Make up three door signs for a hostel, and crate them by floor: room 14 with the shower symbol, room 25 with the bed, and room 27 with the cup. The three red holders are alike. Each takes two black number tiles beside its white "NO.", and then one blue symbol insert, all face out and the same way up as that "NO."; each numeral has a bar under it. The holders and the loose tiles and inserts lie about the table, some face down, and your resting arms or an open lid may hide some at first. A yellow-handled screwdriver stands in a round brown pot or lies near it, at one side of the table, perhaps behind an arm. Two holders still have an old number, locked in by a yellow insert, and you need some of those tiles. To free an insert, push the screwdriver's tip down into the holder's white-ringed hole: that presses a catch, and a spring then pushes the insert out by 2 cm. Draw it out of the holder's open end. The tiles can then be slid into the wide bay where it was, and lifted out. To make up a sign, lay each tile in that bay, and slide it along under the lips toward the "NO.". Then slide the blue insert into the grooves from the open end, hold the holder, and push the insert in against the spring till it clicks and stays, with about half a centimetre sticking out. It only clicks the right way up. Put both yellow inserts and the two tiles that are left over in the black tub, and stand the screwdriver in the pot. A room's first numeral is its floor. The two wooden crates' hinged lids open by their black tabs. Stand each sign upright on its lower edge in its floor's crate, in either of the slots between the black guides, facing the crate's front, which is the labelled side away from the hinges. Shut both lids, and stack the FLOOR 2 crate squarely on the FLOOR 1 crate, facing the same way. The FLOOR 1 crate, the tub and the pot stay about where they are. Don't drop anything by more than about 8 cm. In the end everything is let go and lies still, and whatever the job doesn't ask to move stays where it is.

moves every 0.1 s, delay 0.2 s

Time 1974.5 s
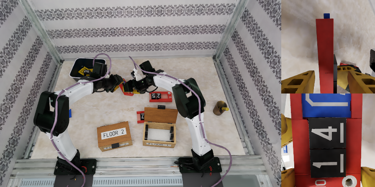C556 R476703385422562499558573536070 L466695395552570549566431530036

R499496500 L499503498
R499496500 L492500492496499501500
R499496500 L486497485495500502500
R499496500 L481487480495500502500
R499496500 L477479478497500502500
R499496500 L477480478
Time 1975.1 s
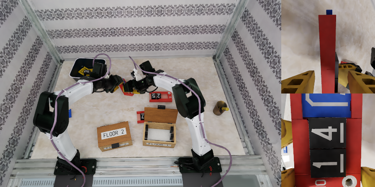C556 R476703385422562500558573536070 L465693393552571547565431532036

R499496500 L483490481498501503500
R500496500 L486497485498500503508
R500496500 L487502488499499503508
R500496500 L486501491500499503500
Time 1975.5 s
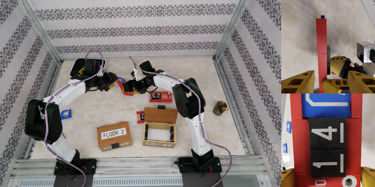C556 R476703385422562500558573536070 L460684390552570550565430531040

R500497500 L490504494500499503500
R499496500 L496507497499500503500
R500496500 L499512498498501503500
R500497500 L501514499498501503500
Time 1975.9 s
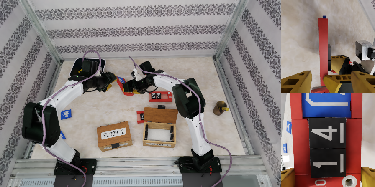C556 R476703385422562500558573536070 L458683389551569551564430531044

R500497500 L502516500498501503500
R499497500 L501516501498501503500
R500497500 L501516501498501503500
R500497500 L501516501498501503500
R499497500 L501516501498500503500
R500497500 L501516501499500503500
R500497500 L501515501499500503500
R500497500 L500514500499500503500
R500497500 L499510500499500503500
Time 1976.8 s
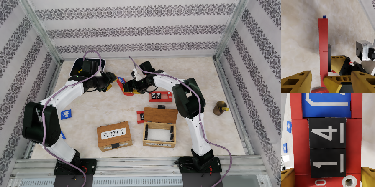C556 R476703385422562499557573537070 L459684389551570550564430531044

R500498500 L498505500
R500498500 L498502501
R500497500
R500498500
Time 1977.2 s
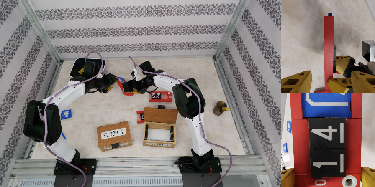C556 R476703385422562499557573537070 L459687388550571549565431532044

R500498500
R500498500
hold
hold
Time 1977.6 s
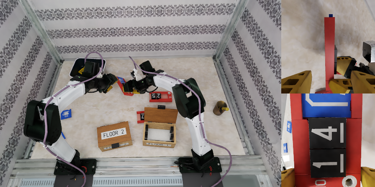C556 R476703385422562499557573537070 L459687389550571550566432531044

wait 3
L505504504500500499500
L510508509501501498500
L513513511500501498500
L514513510
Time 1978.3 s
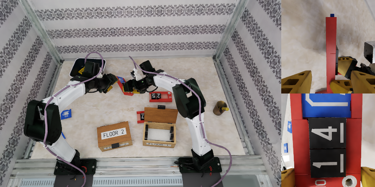C556 R475702385421562500557573537070 L460688389550571549566432531044

L512508509
L510503509501499498500
L506500508
L505501507
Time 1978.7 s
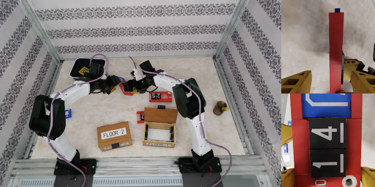C556 R475702385421562500557573537070 L463694391551572547567432530044

L505500507500498498500
L506500507
L506502507
L506500508499498498500
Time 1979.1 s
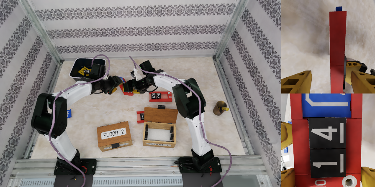C556 R475702385421562500557573537070 L464696392551572547568433530044

L505497507
L503494507
L503490507501498498500
L503489507502498498500
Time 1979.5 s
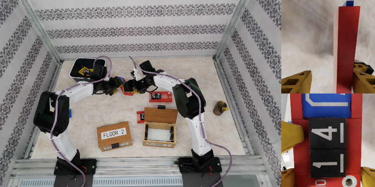C556 R475702385421562500557573537070 L465699392551573545568433531044

L503489507502498498500
L503489507502498498500
L503489507502498498500
L502491506
L501494504
L500498501
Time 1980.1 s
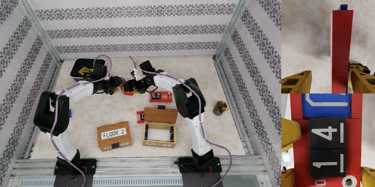C556 R475702385421562500557573537070 L466697393551572547567432531044

hold
hold
L500499500500500500464
L500499500500500500464
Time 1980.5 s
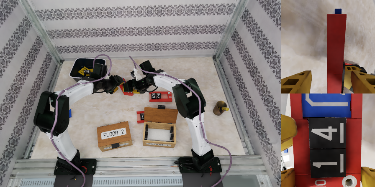C556 R475702385421562500557573537070 L466697393551572547566432532044

L500499500500500500481
L498501500500500501493
L498501500500500501493
L498501500500500500493
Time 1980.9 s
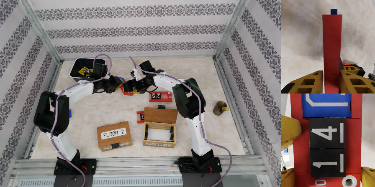C556 R475702385421562499557573537070 L466696394552571547566431531016

hold
hold
R500500501500500500522
R500500501500500500522
R500501501500500500515
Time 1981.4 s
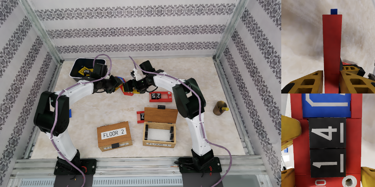C556 R475702385421562499557573537073 L466696394552571547566432531016

R501502501 L501501498
R501502501 L501501498
R501502501 L501501498
R512498499498500498500 L501501498
R522493497497499497500 L502501498
R532484497498501497500 L498497495
R539476499499503497500 L494494493499501500490
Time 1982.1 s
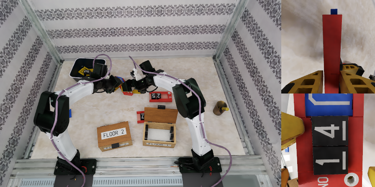C556 R476701385421561498556573538090 L466696394551572548566432532016

R539474499500504497500 L491492491
R528488494498502497500 L493490492
R522494494497504496500 L500481499503504499490
R520497496497507496500 L510472505507506497490
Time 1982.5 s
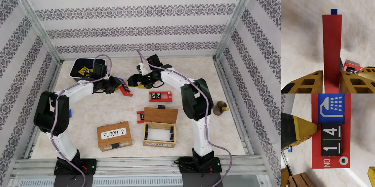C556 R486689388420560506557571541090 L464698393550574546567434534016

R514504495496506496500 L513471508508506497490
R508510494496505495500 L513470511509505496490
R504517497495504495500 L511474511508504496490
R502524497495503495500 L511478509506504497490
